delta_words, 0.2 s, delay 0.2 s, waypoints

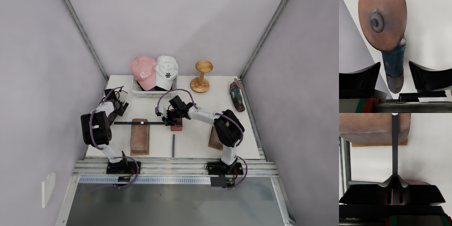R -32 887 447, -71 71 -2, -3 0 100, 14. L -397 911 570, -16 83 54, 87 38 -32, 86. Camera 964, -1 86 51, 100 1 0

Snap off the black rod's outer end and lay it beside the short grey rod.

R right 0 tipaway 0 close 14 L right 17 up 32 near 61 tipnear 11 cw 9 tipright 1 open 1
